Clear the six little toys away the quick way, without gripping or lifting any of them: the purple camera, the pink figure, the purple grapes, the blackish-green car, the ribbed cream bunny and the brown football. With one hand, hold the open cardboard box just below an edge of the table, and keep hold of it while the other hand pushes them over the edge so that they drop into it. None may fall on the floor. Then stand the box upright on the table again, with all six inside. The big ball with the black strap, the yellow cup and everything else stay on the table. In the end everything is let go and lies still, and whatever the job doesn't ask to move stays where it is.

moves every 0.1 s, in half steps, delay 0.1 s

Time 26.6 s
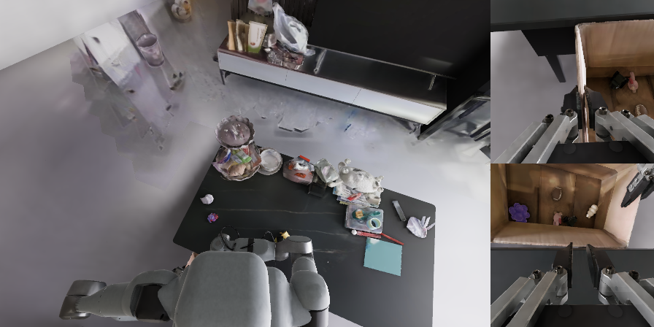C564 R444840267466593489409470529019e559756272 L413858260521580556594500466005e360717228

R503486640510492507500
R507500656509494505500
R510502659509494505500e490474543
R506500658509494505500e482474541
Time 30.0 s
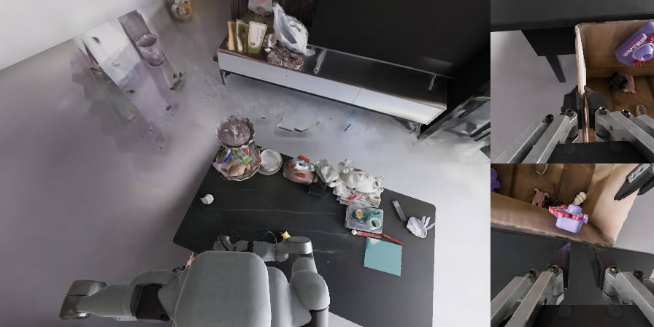C564 R438847268456590497411456509025e559757270 L413858260521580556594500466005e360717228

R523446498498504499500
R548452508497506497500
R588460513493510494500
R604456516492512493500e591476481
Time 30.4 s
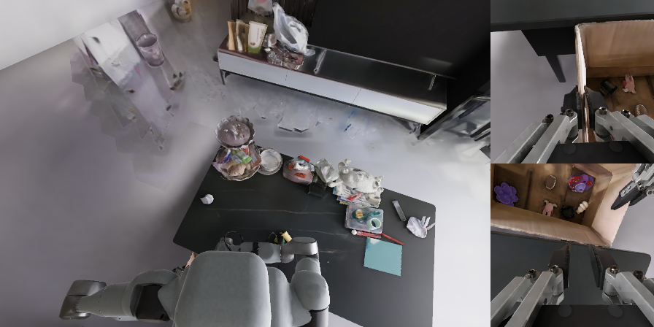C564 R445838266458590495410458513025e566755269 L413858260521580556594500466005e360717228

R610460517492512491500e593472475
R599462510492512493500
R572472502493508496500
R549482504497506497500
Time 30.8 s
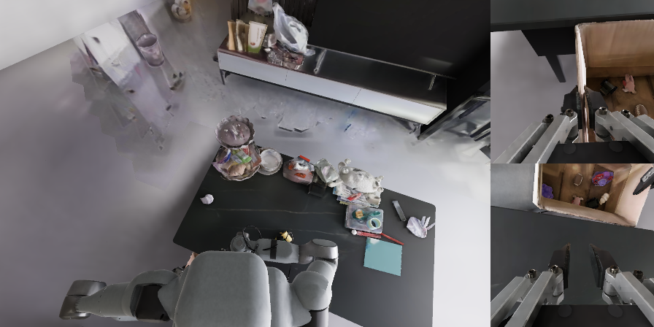C564 R467831269462592493409465523025e582750266 L413858260521580556594500466005e360717228

R520488504
R510496503
hold
hold
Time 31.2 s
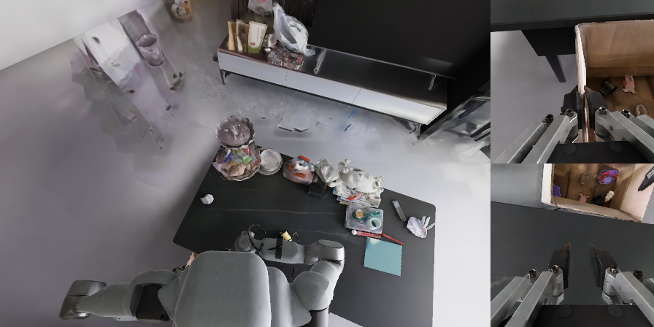C564 R471829269463593493409466525025e587748264 L413858260521580556594500466005e359716228

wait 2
R513494504 L498488493
R527490508498502499500 L495474488
R556478516497504497500 L494442479502500499496
R574470524497504497500 L494418469502500499496
R591466531499506498500 L497394466503500497496
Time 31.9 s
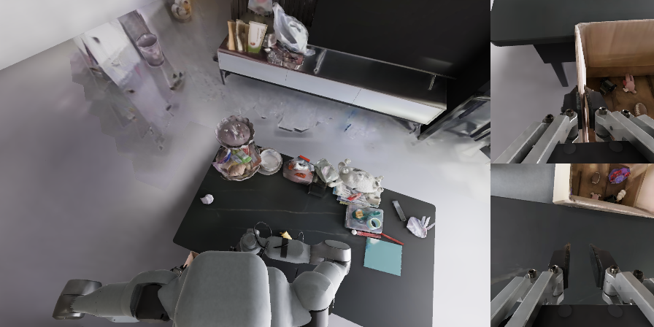C564 R479826271464593492409468527025e594743263 L411849261521578559594501466005e357710229

R595466532499506498500 L503378470506500495496e473410507
R599472531497506497500 L505372476506500495496e478408512
R598478535497506497500 L504374478506500495496
R589486530497506497500e550452463 L516400515506502495496
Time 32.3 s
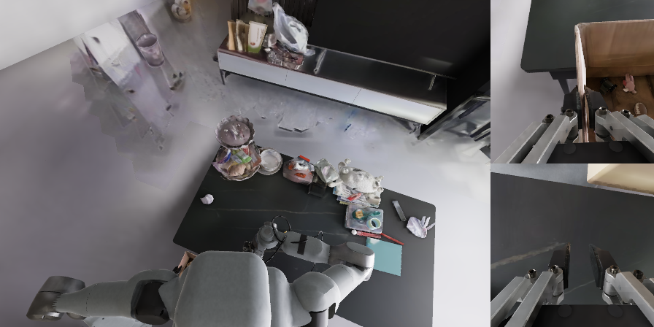C564 R499821277466594490410471532025e608731259 L411823260523572565594501466005e352694232

R576490526e539462466 L530428548503502497496
R550494513498504499500 L543464589
R533498508 L549492610
R512500501 L552500621
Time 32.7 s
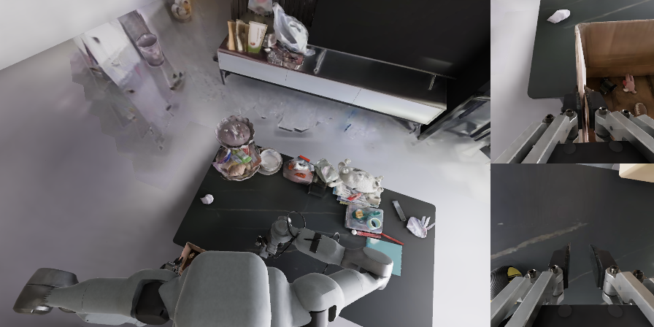C564 R513819281467594490411472535025e616723254 L417812273524571566594500466005e351684237

R504500499 L552500623
R500500500 L552502621
R500502500 L552502623500502500496
L547508611
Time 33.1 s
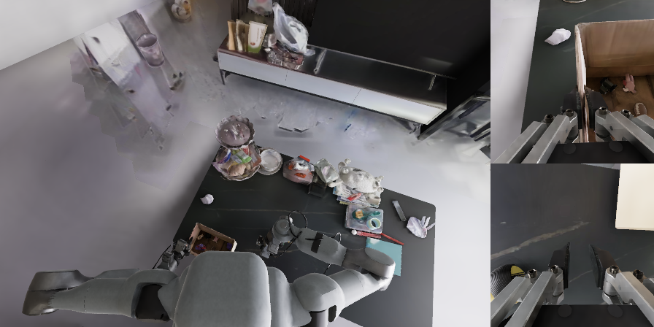C564 R514818282467594490411472535025e616722253 L426813298524571566594500465005e352690236

L541510603
L523526559
L507534525
L499536496
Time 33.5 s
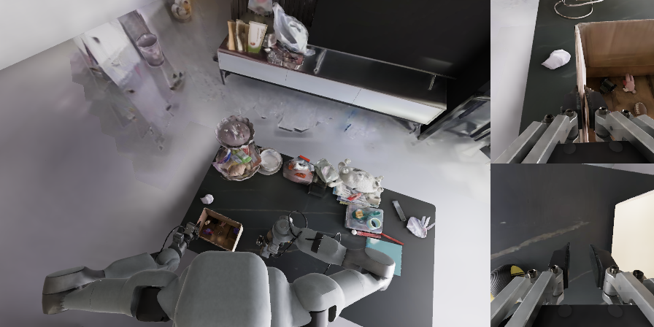C564 R514818282467594490411472535025e616722253 L434814316525569567594500465005e354701236

L498526491
L499518489e503510488
L500514487e501506488
L498512487
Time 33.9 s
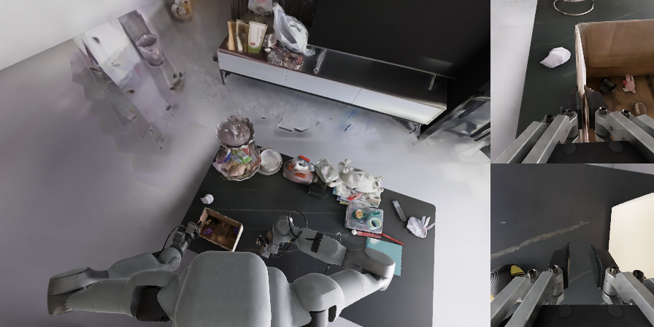C564 R514818282467594490411472535025e616722253 L434817317525569567594500465005e355705235

L498512485
L500512487
L500512485
L500512485
L500510487
L498510487
L498510487
L500512485
L500512485
L498510487
L498510487
L498512487
L498512485
L498510485
L500510487
L500510487
L500510487
L500516487
L500520487
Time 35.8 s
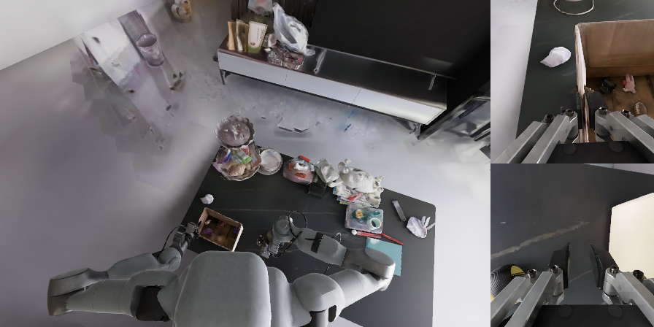C564 R514819282467594490411472535025e616722253 L434818317525570567594500465005e355705234

L500516487
L499510489
L499508489
L499510489
L499510489
L499508489
L499508489
L499508489
L499508489
L499508489
L499508489
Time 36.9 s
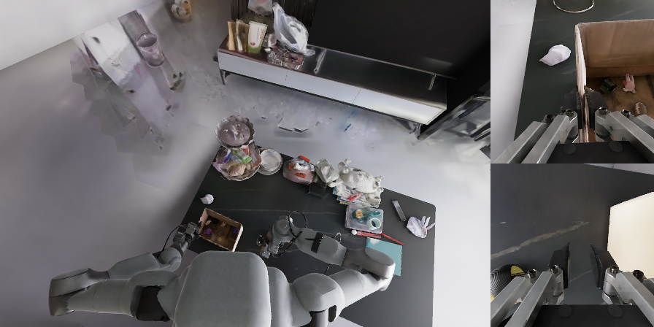C564 R514819282467594490411472535025e616722253 L434819316525570567594500465005e355706234

L498506493
L500506494
L500506494
L500506494
L500506494
L500504494
L499504496
L499504496
L499504496
L499504496
L499504496
L499504496
L499504496
L499504496
L499504496
L497502495498500499540
L497502495498500499540
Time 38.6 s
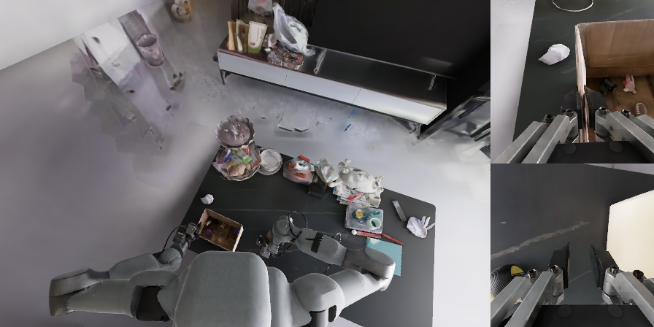C564 R514819282467594490411472535025e616722253 L434820315525571566594500465009e355706234

L496484499502500501540
L494468500504500501528
L491444487504500499516
L488426478504500499507
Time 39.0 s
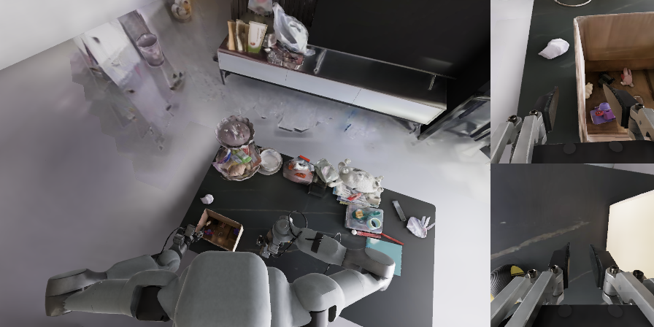C564 R514819282467594490411472535025e616722253 L432817312525572565594500465056e354701235

L478416469
L473410465
L474432474
L484454485
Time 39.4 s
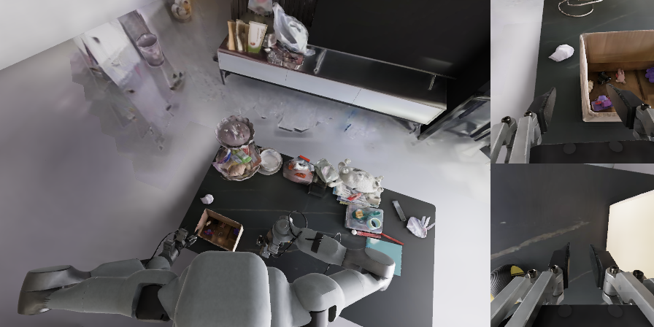C564 R514819282467594490411472535025e616722253 L427803305524571566594500465060e351683238

L494476498
L501486504
L506490508
L505490510
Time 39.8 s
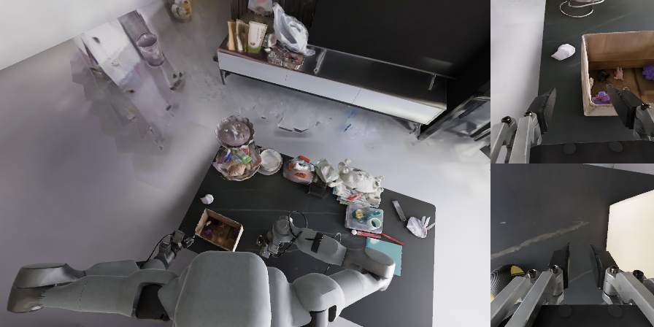C564 R514819282467594490411472535025e616722253 L425800302525572565594500465060e351676240

L503490511
L503490511
L504490509
L504490509
L503490511
L503490511
L503490511
L503490511
L503490511
L503490511
L504492509
L502494507
L501496504
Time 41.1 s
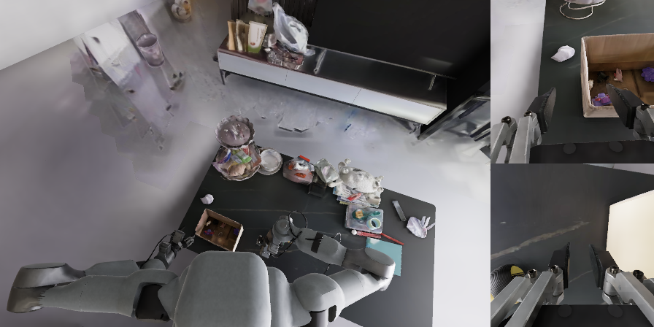C564 R514819282467594490411472535025e616722253 L425799303525571566593500464060e351676240

L501496504
L501496504
L501496504
L501498504
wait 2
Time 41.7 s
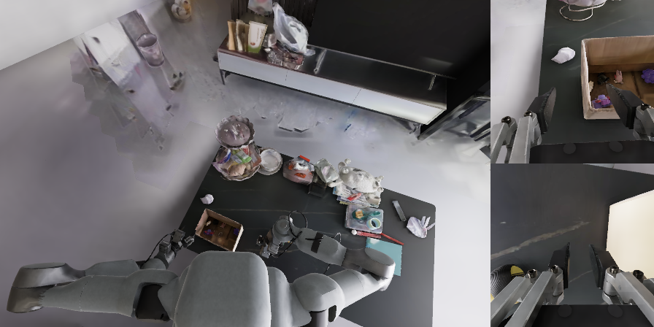C564 R514819282467594490411472535025e616722253 L425798304525571566593500464060e351676240

done
